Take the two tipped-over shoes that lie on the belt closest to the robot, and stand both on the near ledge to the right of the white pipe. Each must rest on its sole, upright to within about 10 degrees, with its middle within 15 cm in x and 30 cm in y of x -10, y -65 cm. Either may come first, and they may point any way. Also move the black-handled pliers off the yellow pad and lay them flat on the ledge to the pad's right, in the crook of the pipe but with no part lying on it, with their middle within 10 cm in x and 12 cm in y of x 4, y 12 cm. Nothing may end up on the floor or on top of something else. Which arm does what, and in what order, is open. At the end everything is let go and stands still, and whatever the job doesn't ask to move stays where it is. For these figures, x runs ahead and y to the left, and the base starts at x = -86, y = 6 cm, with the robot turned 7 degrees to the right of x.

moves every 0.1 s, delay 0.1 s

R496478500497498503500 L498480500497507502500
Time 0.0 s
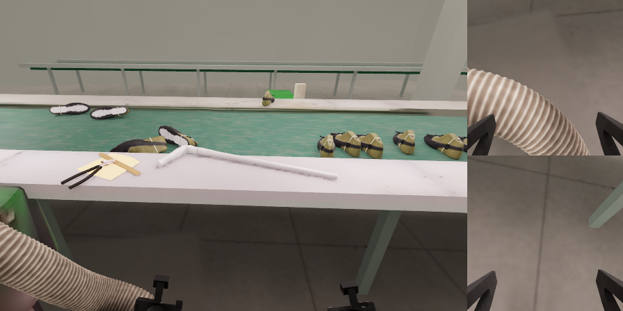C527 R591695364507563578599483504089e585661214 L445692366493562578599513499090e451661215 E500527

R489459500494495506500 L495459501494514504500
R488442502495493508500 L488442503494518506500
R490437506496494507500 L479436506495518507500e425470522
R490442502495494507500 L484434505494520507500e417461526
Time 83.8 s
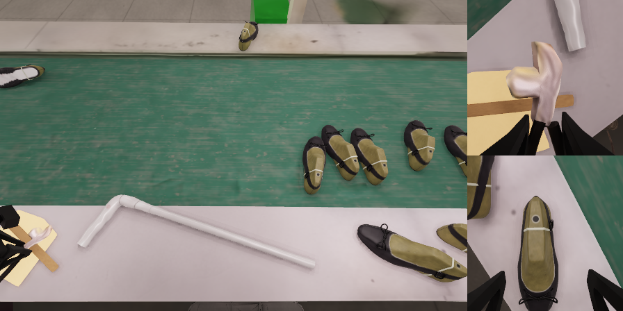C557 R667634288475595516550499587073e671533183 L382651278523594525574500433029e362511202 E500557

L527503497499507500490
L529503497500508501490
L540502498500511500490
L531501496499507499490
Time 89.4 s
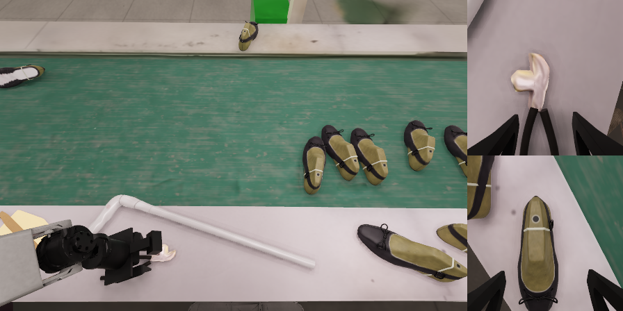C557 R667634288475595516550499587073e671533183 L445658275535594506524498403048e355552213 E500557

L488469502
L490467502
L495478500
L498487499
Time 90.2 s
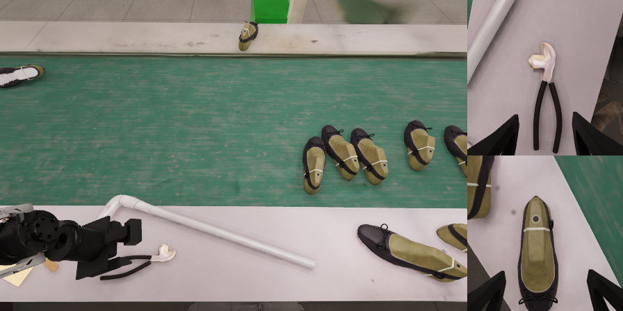C557 R667634288475595516550499587073e671533183 L441646276533594507524499403048e355533212 E500557

hold
hold
hold
hold
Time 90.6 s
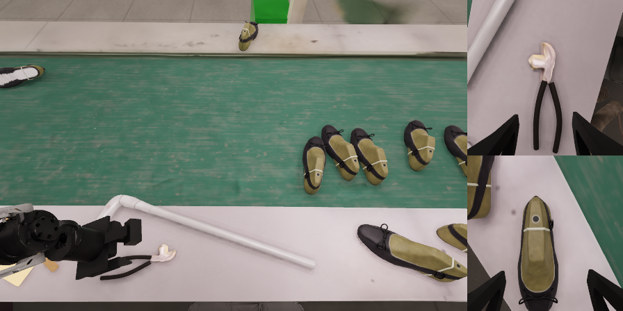C557 R667634288475595516550499587073e671533183 L441646276533594507524499403048e355533212 E500557

hold
hold
hold
hold
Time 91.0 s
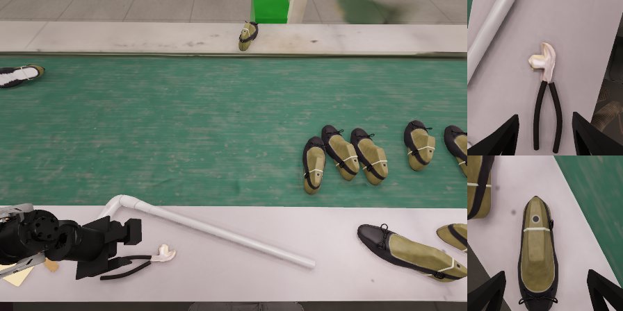C557 R667634288475595516550499587073e671533183 L441646276533594507524499403048e355534212 E500557

hold
hold
hold
hold
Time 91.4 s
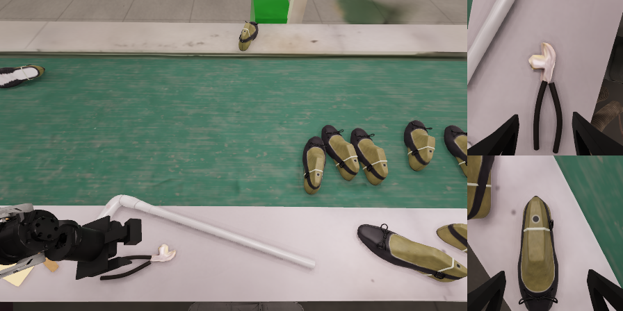C557 R667634288475595516550499587073e671533183 L441646276533594507524499403048e355534212 E500557

done
